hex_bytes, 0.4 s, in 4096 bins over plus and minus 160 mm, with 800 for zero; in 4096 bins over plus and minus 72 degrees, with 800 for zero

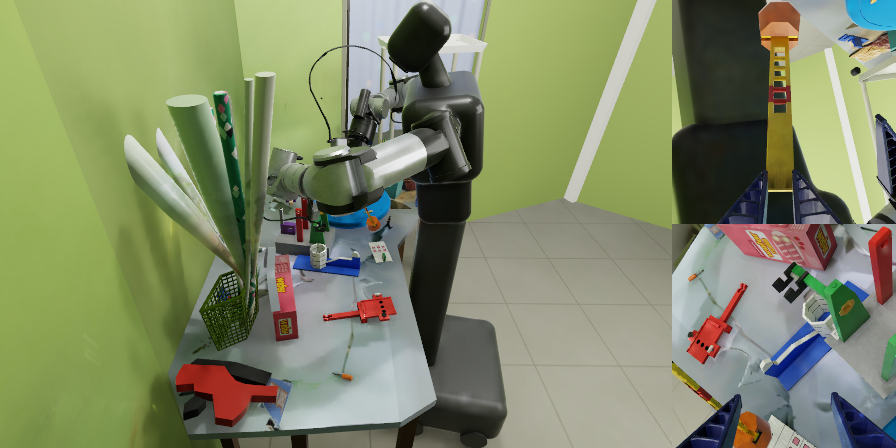R 38 646 1156, -30 66 -69, -60 43 68, 59. L 65 613 1043, 72 53 45, -42 -17 89, 17. Camera 886, 0 57 82, 100 0 0

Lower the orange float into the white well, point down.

8008008008008008006A791787F746994911934FFF
